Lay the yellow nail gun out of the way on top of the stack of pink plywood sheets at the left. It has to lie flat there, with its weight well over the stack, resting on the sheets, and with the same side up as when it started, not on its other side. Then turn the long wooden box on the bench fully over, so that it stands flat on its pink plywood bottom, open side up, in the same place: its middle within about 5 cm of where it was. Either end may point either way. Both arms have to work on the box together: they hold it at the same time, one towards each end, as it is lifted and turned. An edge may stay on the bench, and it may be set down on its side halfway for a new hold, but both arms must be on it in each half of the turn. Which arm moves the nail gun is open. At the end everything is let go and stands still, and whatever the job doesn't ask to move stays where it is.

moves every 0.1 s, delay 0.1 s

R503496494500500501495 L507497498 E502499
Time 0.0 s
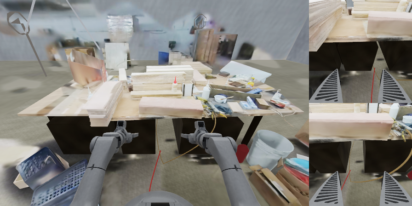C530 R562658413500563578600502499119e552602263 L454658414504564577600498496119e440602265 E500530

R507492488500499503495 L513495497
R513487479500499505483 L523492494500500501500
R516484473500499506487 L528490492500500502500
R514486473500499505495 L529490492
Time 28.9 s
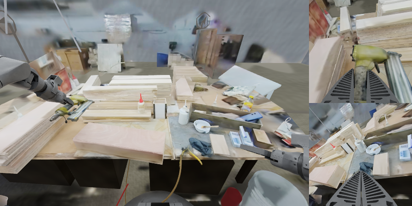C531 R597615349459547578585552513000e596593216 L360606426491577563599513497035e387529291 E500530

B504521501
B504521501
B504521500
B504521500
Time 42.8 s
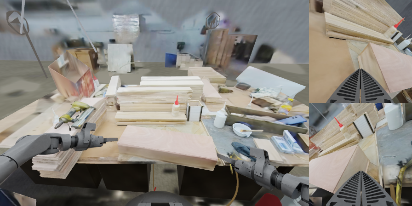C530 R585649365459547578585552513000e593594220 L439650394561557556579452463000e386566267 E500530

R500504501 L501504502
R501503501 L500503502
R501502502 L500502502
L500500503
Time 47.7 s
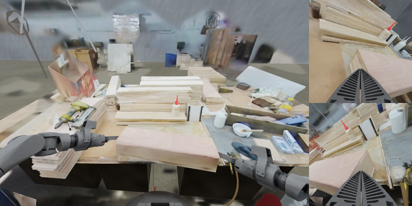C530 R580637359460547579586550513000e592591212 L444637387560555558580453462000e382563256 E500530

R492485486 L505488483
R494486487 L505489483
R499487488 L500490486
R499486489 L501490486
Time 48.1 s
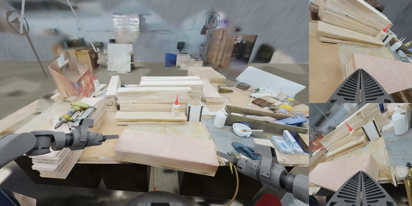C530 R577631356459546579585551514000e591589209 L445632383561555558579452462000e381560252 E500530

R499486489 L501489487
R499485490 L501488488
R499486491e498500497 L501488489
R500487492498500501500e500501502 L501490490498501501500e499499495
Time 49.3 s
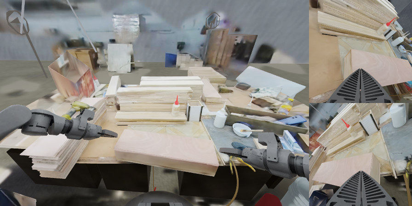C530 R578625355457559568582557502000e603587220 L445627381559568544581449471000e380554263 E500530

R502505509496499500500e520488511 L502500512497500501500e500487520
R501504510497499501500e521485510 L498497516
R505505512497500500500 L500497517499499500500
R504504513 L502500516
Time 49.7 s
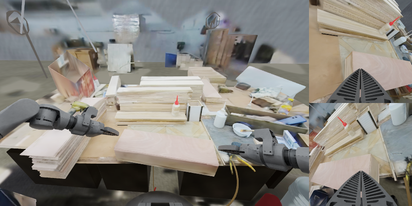C530 R578627359456562565582558500000e609584226 L446629385558570541581448473000e381551270 E500530

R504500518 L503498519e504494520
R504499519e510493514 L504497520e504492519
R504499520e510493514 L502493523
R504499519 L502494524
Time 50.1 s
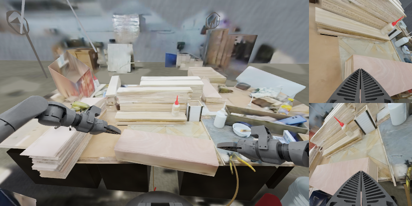C530 R580629366456563564582557500000e612583233 L448630393558570541582448474000e384551278 E500530

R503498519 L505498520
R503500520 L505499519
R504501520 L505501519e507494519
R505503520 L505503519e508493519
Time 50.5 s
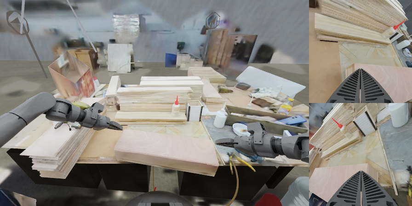C530 R581630372456563564582558500000e614582238 L449632398558571540581448474000e386551285 E500530

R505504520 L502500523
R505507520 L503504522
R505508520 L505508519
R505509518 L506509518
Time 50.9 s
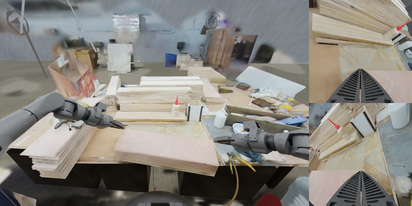C530 R582634379456563564582558500000e614582244 L450635406558571541582448474000e390551291 E500530

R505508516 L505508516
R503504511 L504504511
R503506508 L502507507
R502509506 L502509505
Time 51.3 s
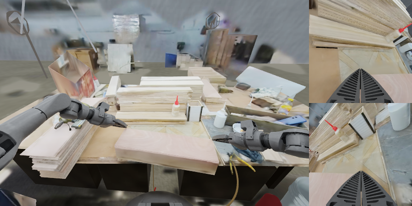C530 R583636385456561565582558501000e613583249 L451637411558569542581448473000e393551296 E500530

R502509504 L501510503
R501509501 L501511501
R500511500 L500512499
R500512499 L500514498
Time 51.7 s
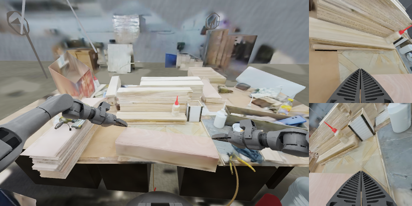C530 R584637388456560566581558501000e613583251 L452637415559568543581448473000e395551298 E500530

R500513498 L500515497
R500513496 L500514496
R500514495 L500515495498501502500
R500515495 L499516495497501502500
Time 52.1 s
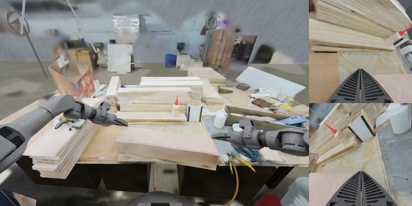C530 R584637390456560567581558502000e613583252 L453638417559568544581448472000e396551300 E500530

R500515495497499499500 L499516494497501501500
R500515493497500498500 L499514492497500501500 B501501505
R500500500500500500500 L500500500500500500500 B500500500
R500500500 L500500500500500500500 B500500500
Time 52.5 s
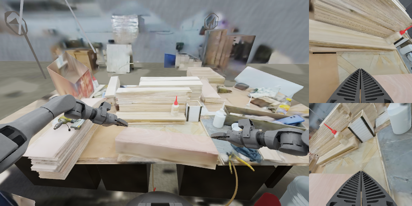C530 R583637391455559567581558502000e613583253 L452638417558568544581448472000e396551300 E500530

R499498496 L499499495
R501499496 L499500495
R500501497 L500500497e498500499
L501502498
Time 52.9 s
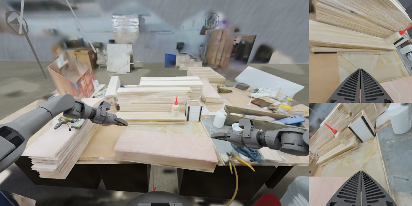C530 R584637390455560567581558502000e613583252 L452637416558568544581449472000e396551299 E500530

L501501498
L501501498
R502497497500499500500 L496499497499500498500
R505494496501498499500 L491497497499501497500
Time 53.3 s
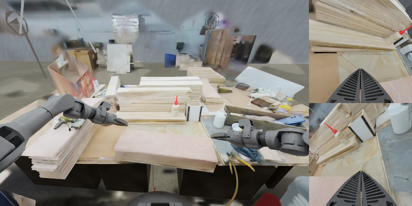C530 R584636389455559567581559502000e613583252 L452637415559568543580448472000e395550299 E500530

R508492492502496499500 L481494494498501495500
R512493489502495498500 L474490493499501494500
R511500482503497498500 L475496484500500495500
R508506477504498498500 L479503474
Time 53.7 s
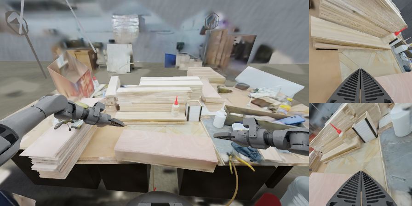C530 R587632386453557567582557509000e615580247 L445634411565564541576441471000e393548297 E500530

R500514471504499499500 L487511464
R498517470505500499500 L489516461
R497515476504500500500 L492515469
R497515476503500500500 L493516470500500500500
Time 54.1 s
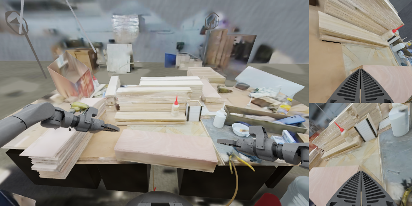C530 R587636375453553570582555514000e614581235 L441638398565563541575441471000e386549286 E500530

R499514477504500499500 L494515469
R498512481503500499500 L494516474
R498514484503500500500 L496518479
R498515487503500500500 L499516484
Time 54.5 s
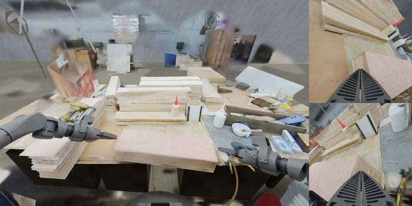C530 R586640368453550573583553517000e611582225 L439642389566563542575441471000e383549278 E500530

R497516487 L499515486
R497515489501500500500 L500513489e500508492
R497513491e490506491 L501510492e500509493
R497512492501500500500e490506493 L503514489
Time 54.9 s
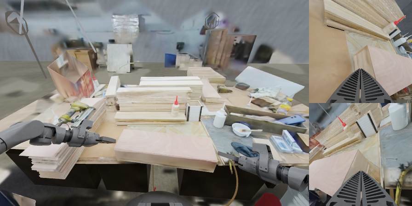C530 R585646364453548574583553518000e608583221 L439648385566563542575441471000e382551275 E500530

R497510494 L502511492
R498508495 L501507496
R499507496501500499500 L501505497
R498507496 L501505497
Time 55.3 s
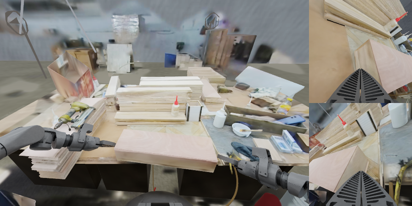C530 R585648363454547575583552519000e606584219 L439651383566563542575440472000e382552274 E500530

R498507495 L501504497
R498507495 L501505497
R498507495 L501505497
R498505496 L500503498
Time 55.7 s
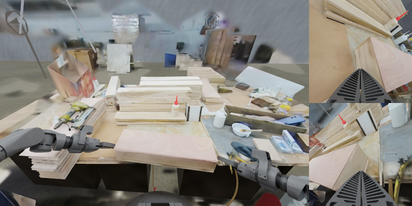C530 R584650362454547575583552519000e606584218 L439652382566563542575440472000e382553273 E500530

R499504497 L500502499
R499503498
R499503498
R499503498
R499503499
R499502499
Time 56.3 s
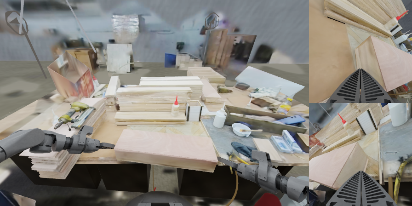C530 R584650361454547575583552519000e605585218 L439652382566563542575440471000e382553273 E500530

hold
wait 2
R498505501 L503505501
R495509502501500501500 L505509503501501500500
R493511506 L508513505
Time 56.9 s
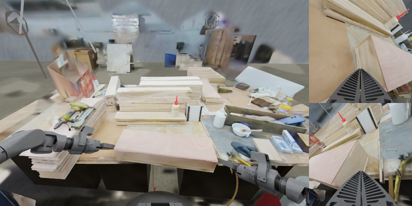C530 R583653361453547575583552519000e604585218 L440655381566563541575441470000e383554274 E500530

R491512508 L510513508
R490507508 L512508505501501500500
R491502507501501500500 L511502503
R493499505 L509500501
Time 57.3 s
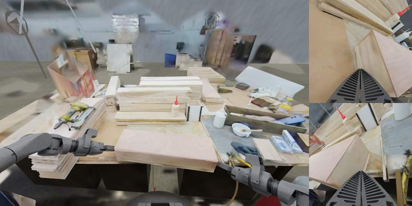C530 R580657363454547576583552518000e602588219 L443659383565563542575442469000e385557275 E500530

R490498503 L511499499
R491498501 L511499498
R491498500 L510498497
R491495500 L510495497
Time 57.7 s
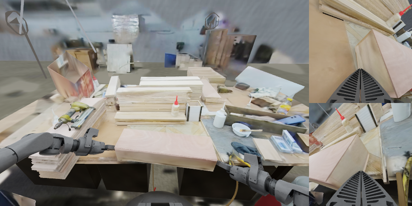C530 R580657363455547576584551518000e602588219 L443659384564564543576443469000e384557275 E500530

R492492500 L510492497
R492485501 L511485498499501497500
R493478502 L512479499499501497500
R492479502 L511479500499501497500
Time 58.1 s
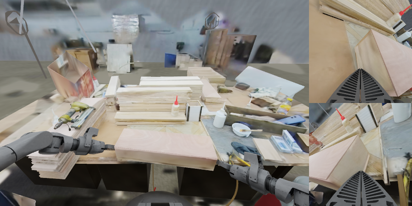C530 R580653364456547576584551518000e602587219 L443656384564564542577444470000e384556275 E500530

R492484500 L511482499500501497500
R492489500 L511487499500501497500
R492492500 L512492498500501497500
R492494500 L511494498499501497500
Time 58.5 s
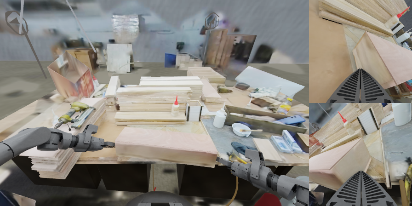C530 R579651364455547576584551518000e603587218 L443653384564565542577444469000e383554274 E500530

R493494500 L511493497499501496500
R493494500 L511493498499501496500
R493494500 L512494498500501496500
R493494500 L512494498500501497500
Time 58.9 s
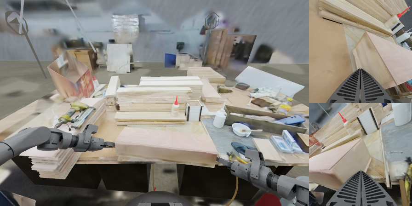C530 R579651364455547576584551518000e603587218 L443653384564565542577444470000e383554274 E500530

R493494500 L511494498500501497500
R493494501 L511494498500501497500
R493494501 L511494498500501496500
R493494500 L512494498499501496500
R492494500 L511494498499501497500
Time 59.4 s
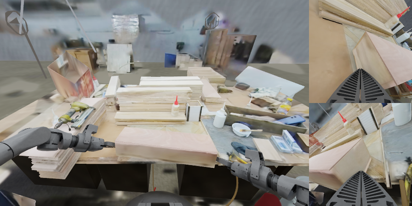C530 R579651364455548576584551518000e603586218 L443653384564564542577444470000e383554274 E500530

R493494501 L511494498500501497500
R493494501 L511494498500501497500
R493494500 L511494497500501497500
R492494500 L511494498500501497500
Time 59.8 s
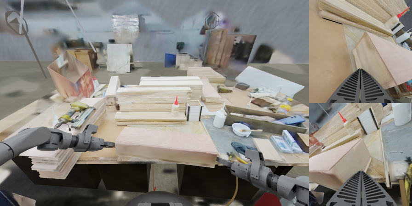C530 R579651364455548576584551518000e603586218 L443653384564564542577444470000e383554274 E500530

R492494501 L511494498500501497500
R493494501 L511494498499501497500
R493494500 L511494498499501497500
R492494500 L511494498500501497500
R492494501 L511494498500500496500
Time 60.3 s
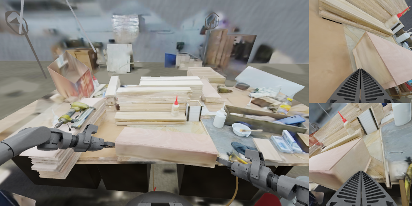C530 R579651364455548576584551518000e603586218 L443653384564565542577444470000e383554274 E500530

R493494501 L511494498500500496500
R493494500 L512494498500501497500
R492494500 L512494498500501497500
R492494501 L511493498499501497500
